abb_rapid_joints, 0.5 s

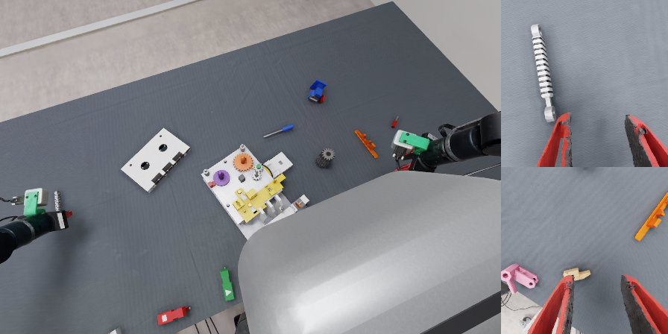R joints 35 81 -27 -15 -73 19, 236 -390 178, 24 9 -97, 61 -79 8, 31. L joints -21 114 -97 11 41 -6, 516 519 68, 47 -10 -87, -25 -97 -2, 35. Camera 169 76 773, 34 -15 -93, -40 -91 0
T_ROB_R: MoveAbsJ [34.9,81.1,-26.9,-15.0,-73.2,18.6], vmax, fine, tool0;
T_ROB_R: g_MoveTo 31.0;
T_ROB_L: MoveAbsJ [-21.5,114.1,-97.1,11.1,40.9,-6.4], vmax, fine, tool0;
T_ROB_L: g_MoveTo 35.2;

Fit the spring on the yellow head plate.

T_ROB_R: g_MoveTo 32.3;
T_ROB_L: MoveAbsJ [-21.2,117.8,-108.6,10.8,40.2,-13.2], vmax, fine, tool0;
T_ROB_L: g_MoveTo 36.0;
